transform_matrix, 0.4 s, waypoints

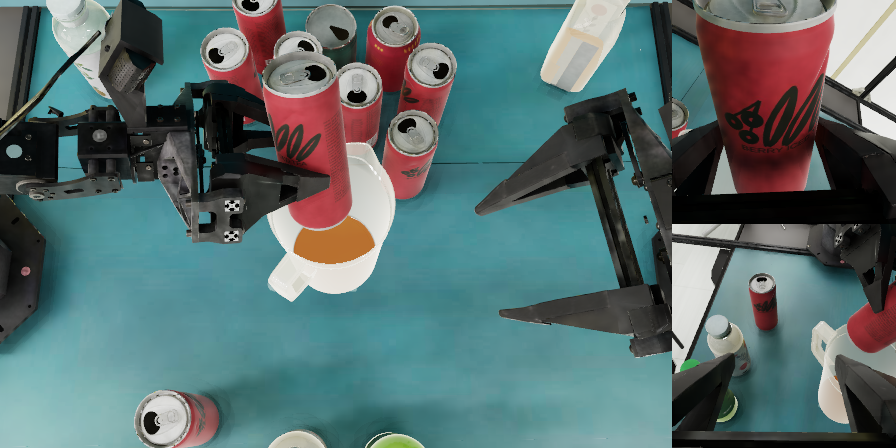R -65 -98 390, -14 86 -49, 99 17 1, 64. L 42 32 303, 10 -97 -20, -86 -19 47, 54. Camera -165 6 807, 28 1 -96, 0 -100 -1
right matrix: -0.090 0.986 -0.142 -0.065 0.486 0.168 0.858 -0.098 0.869 0.008 -0.494 0.390; gripper: 0.064
left matrix: 0.495 -0.863 0.104 0.042 -0.123 -0.189 -0.974 0.032 0.860 0.469 -0.200 0.303; gripper: 0.054

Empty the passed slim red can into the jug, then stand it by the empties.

right matrix: -0.087 0.987 -0.138 -0.065 0.494 0.163 0.854 -0.098 0.865 0.007 -0.501 0.390; gripper: 0.065
left matrix: 0.320 -0.925 0.206 0.085 -0.139 -0.261 -0.955 0.053 0.937 0.278 -0.212 0.297; gripper: 0.043
